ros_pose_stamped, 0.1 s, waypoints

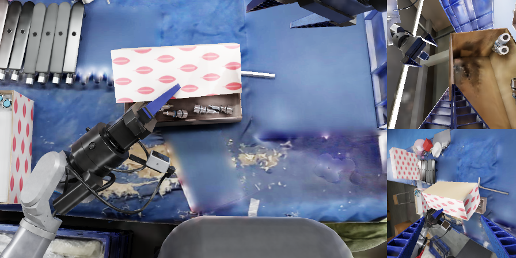R 445 -90 307, 16 64 -75, 5 -76 -64, 99. L 370 68 174, 54 -81 22, 42 4 -91, 3. Camera 161 8 865, 19 4 -98, 1 -100 -4
right_pose: {position: {x: 0.4447, y: -0.0901, z: 0.3067}, orientation: {x: -0.935, y: 0.004, z: -0.085, w: 0.344}}
right_gripper: {position: 0.0993}
left_pose: {position: {x: 0.3705, y: 0.0677, z: 0.1744}, orientation: {x: -0.066, y: 0.622, z: -0.691, w: 0.362}}
left_gripper: {position: 0.0029}

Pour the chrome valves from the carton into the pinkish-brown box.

right_pose: {position: {x: 0.4449, y: -0.0900, z: 0.3073}, orientation: {x: -0.935, y: 0.005, z: -0.086, w: 0.344}}
right_gripper: {position: 0.0999}
left_pose: {position: {x: 0.3682, y: 0.0693, z: 0.1726}, orientation: {x: -0.063, y: 0.617, z: -0.693, w: 0.367}}
left_gripper: {position: 0.0000}
